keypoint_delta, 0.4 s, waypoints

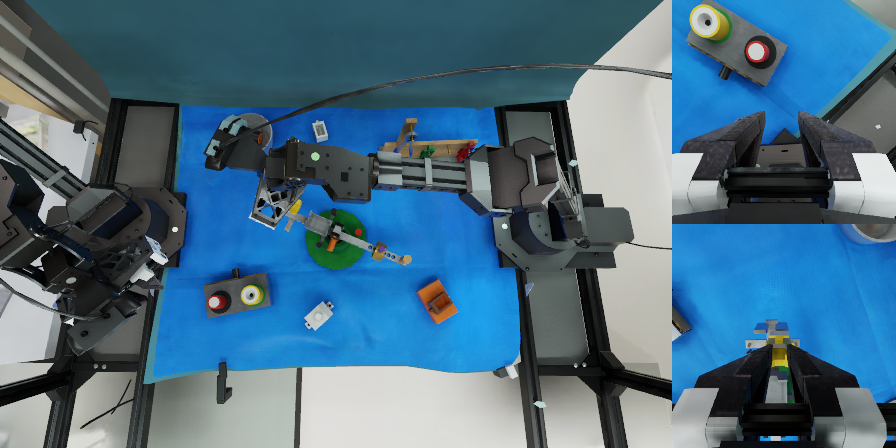R -103 580 201, -28 95 15, 40 -2 92, 11. L -308 566 11, 23 94 -25, -75 1 -66, 28. Camera 772, 2 97 23, 100 -2 0

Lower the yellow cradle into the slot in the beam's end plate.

R504493494494496508486498489 L500499500496501497503501503
